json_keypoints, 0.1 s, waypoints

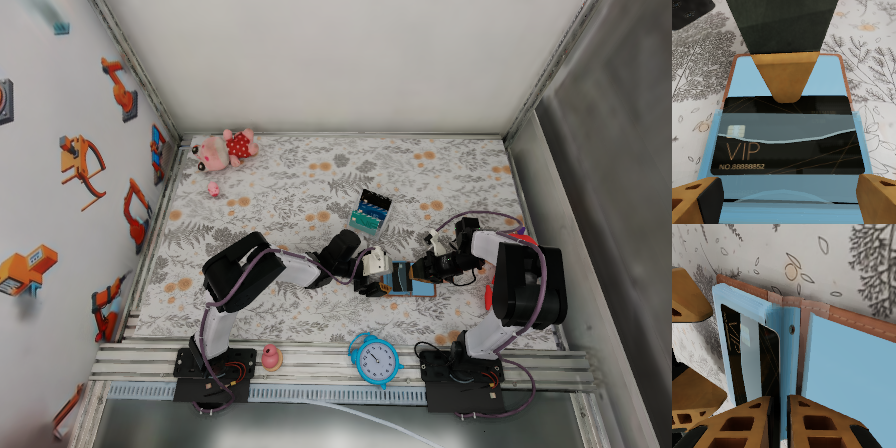R 230 -209 26, -3 71 -70, 1 -70 -71, 6. L 229 -133 28, 1 -87 -49, -100 -1 0, 66. Camera -118 -12 946, 48 2 -87, 2 -100 -1
{"right": {"points": [233.8, -293.9, 110.1, 229.7, -199.5, 34.9, 230.1, -218.0, 16.3]}, "left": {"points": [228.3, -28.5, 86.4, 186.4, -133.8, 28.2, 271.9, -133.1, 28.2]}}

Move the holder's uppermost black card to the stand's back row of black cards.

{"right": {"points": [234.2, -293.1, 110.5, 229.9, -200.9, 33.2, 230.1, -215.0, 19.0]}, "left": {"points": [228.2, -28.4, 87.1, 186.1, -133.6, 28.5, 272.3, -132.7, 28.4]}}
